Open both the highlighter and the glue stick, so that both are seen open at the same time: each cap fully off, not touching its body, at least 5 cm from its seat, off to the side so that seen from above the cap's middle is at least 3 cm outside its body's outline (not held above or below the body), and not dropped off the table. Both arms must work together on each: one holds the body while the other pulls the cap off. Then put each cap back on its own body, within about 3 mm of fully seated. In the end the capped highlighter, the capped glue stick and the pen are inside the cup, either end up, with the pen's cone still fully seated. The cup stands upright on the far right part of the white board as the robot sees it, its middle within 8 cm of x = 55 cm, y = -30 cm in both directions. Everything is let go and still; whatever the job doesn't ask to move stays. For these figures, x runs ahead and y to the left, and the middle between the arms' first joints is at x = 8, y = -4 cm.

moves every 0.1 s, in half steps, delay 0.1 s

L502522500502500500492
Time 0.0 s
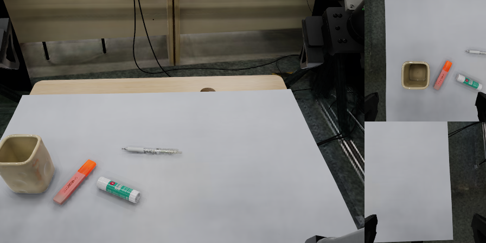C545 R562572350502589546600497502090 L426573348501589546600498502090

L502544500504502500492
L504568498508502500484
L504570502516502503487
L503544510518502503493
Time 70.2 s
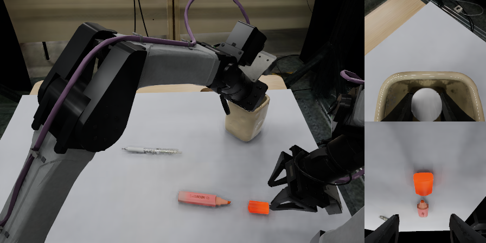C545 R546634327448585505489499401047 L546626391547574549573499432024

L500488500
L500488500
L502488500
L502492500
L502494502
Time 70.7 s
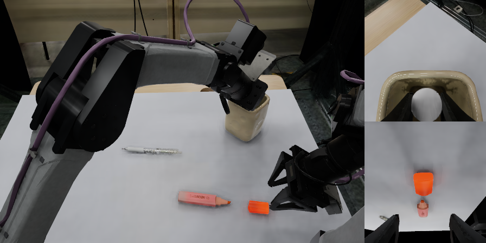C545 R546634327448585505489499401047 L546625391547573549573499432024

L502496502
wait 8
L502498502500500500514
L502498502500500500510
L502498500500500500508
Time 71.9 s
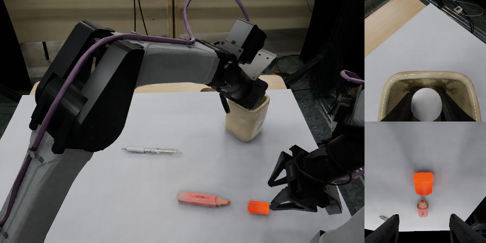C545 R546634327448585505489499401047 L546624391547573550573499432034

L500506498
L498508498
L498508498
L493484490
L485460485
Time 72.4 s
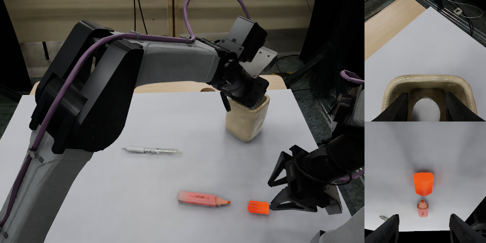C545 R546634327448585505489499401047 L546623391547574549573499432034

L468440462500518498500
L455428446502532496500
L436448419502554494508
L426472410502568492508
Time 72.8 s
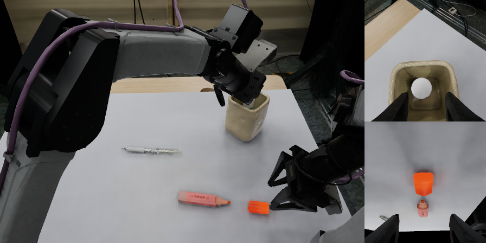C545 R546634327448585505489499401047 L539611381555572543563498422039

L419514400502572492508
L425538392503574490500
L434552387505572488500
L438556387507570486500
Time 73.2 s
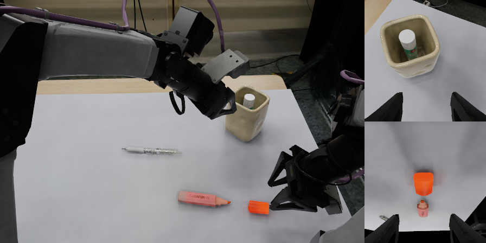C545 R546634327448585505489499401047 L525616367564572525541496409044

L437558391507566484500
L437558393507562482500
L435562393507560482500
L433564390507558482500
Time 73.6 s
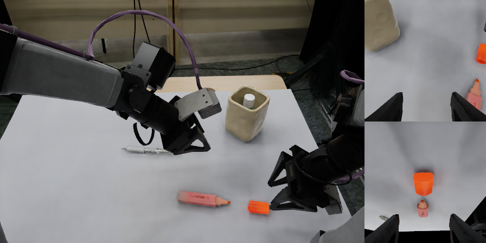C545 R546634327448585505489499401047 L513627350571570507515494401044

L439558397507554482500
L445552405507550482500
L467528432505538484500
L486510455503526486500
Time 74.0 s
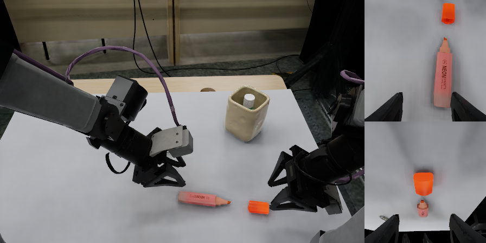C545 R546634327448585505489499401047 L503636338574567494495497400044

L498502470499518488500
L497504472495512490500
L495504474492508492500
L495506476490506494500
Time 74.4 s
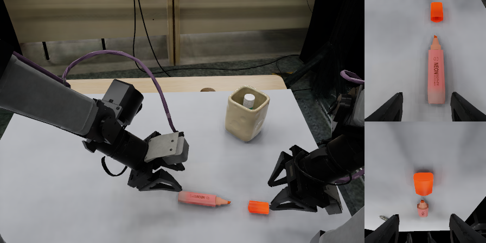C545 R546634327448585505489499401047 L504635337575565492488502401044

L495508478490504495500
L497506484492502498500
L497506488494500500500
L496506494
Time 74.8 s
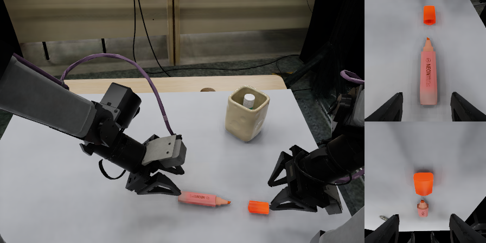C545 R546634327448585505489499401047 L503635334577563489487499401044

L498504498
hold
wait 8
R492520502 L506520500
R486536503500502500500 L512534501500502500500
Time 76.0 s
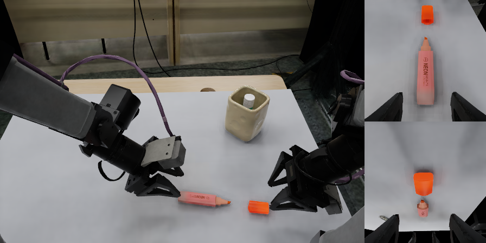C545 R546635328448585507488501401047 L503637334577563488487497401044

R484540501 L514536503
R480544497 L516530505
R484540501 L518520507506502498500
R486538499496504502500 L516518507506502498500
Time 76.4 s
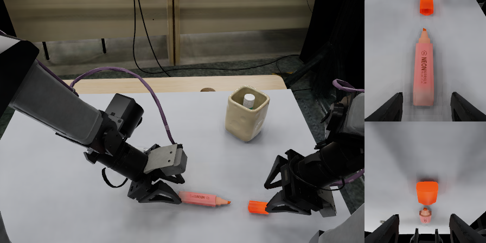C545 R545640329448585507487501401047 L504642334576563487487495401044

R486534497 L514518507
R488526495 L512512505
R488524493 L512512505
R488526491 L510514505
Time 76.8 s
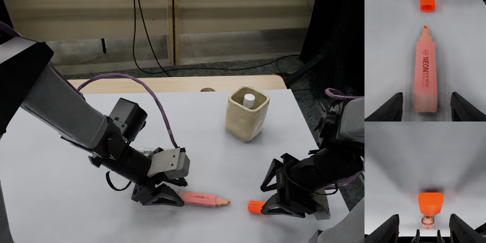C545 R544642330448585509486502401047 L505645334577563487486496401044

R489528489 L510516505
R489526487 L508514502
R489522489 L508510502
R489518487 L508506504
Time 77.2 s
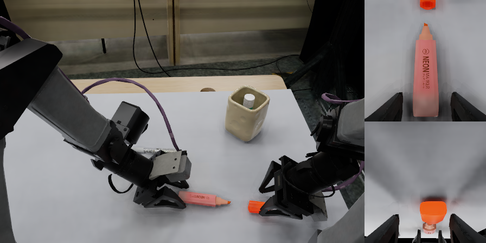C545 R544645330448585509485502401047 L506646334577563487486496401044

R491514488 L506504504
R491512486494498502500 L504502504
R491512486494498502500 L504502504
R491512484494498502500 L504502502
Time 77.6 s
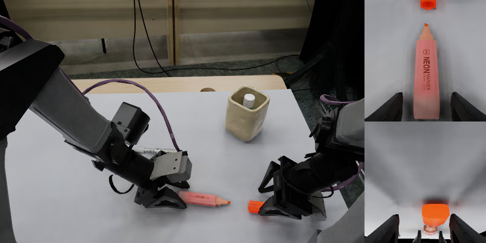C545 R543645330448585509486501401047 L506647334577563487486496401044

R493510486494500502500 L504502502
R496506492 L502502502
R498502498
hold
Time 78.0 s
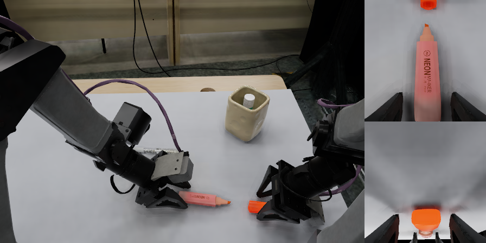C545 R543646329448585507486499401047 L507647334577563488486498401044

hold
hold
R500500498500500500460 L500500500500500500460
R500500498500500500460 L500500500500500500460
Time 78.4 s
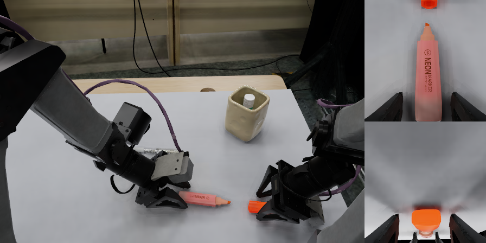C545 R543646329448585507486499401027 L507647334577563488486498401023

R500500498500500500474 L500500500500500500477
R500500500500500500479 L500500500500500500478
R500498502500500500479 L500500500500500500478
R500498500500500500479 L500500500500500500478
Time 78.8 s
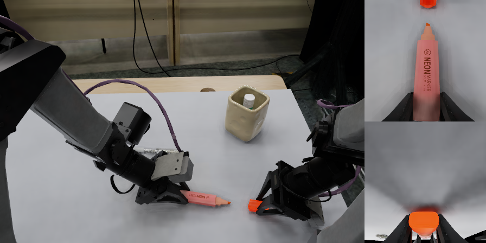C545 R542646328448585506486498401022 L507647334577563488486498401023

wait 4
R500490502 L502492500
R498482502 L502484500
R496476504502498502490 L504476498
R494470508 L508470498
R489470511504498506490 L514464499
R483472513504498508490 L518460501502502498490
